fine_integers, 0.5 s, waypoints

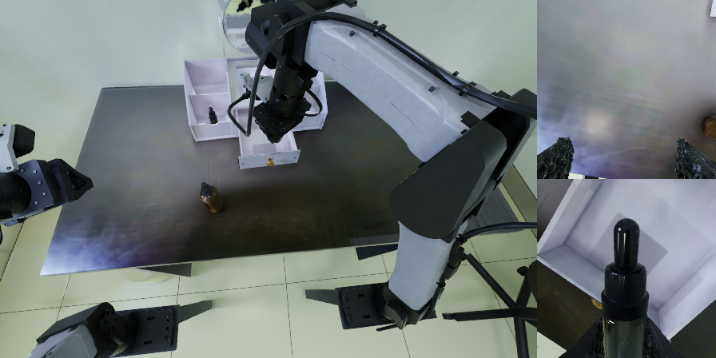R 358 -58 169, 4 11 -99, 63 -77 -6, 23. L 240 318 201, 46 -6 -88, 24 -95 19, 64. Camera 55 1 568, 44 -8 -90, -9 -99 4
35847,-5844,16925,-28741,-10268,-1170,2285,23952,31809,20129,28944,4278,6985,6420

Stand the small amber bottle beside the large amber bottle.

32899,-4356,20769,-27208,-10273,-2874,1627,26997,25103,22056,27332,2879,5151,5790
